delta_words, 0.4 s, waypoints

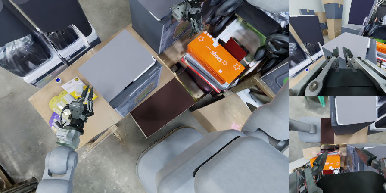R 139 759 432, -18 97 -18, -69 0 72, 88. L -223 812 210, 20 28 94, 98 0 -20, 16. Camera 1204, 0 98 21, 100 0 0

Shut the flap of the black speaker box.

R right 0 tipaway 0 open 1 L left 30 up 27 near 25 tipaway 1 open 71
